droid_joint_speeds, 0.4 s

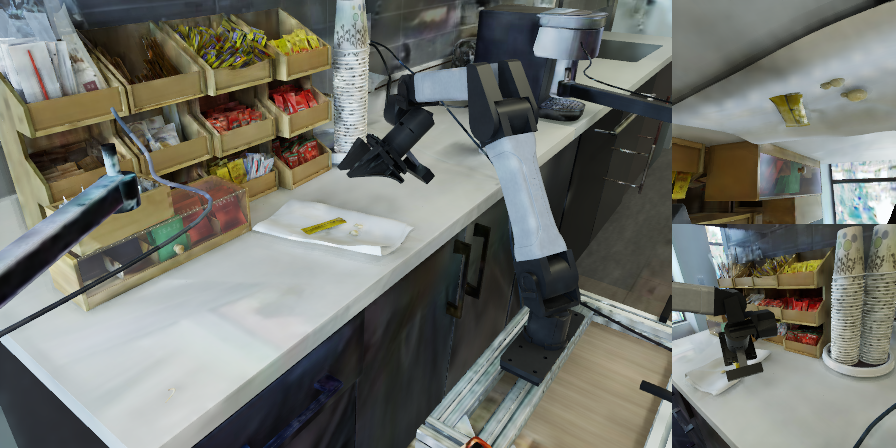R joints -25 125 110 -76 -51 91, 451 -37 120, 32 70 -64, -90 44 2, 41. Camera -181 747 533, 57 -67 -47, -76 -65 0

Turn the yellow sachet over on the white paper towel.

done
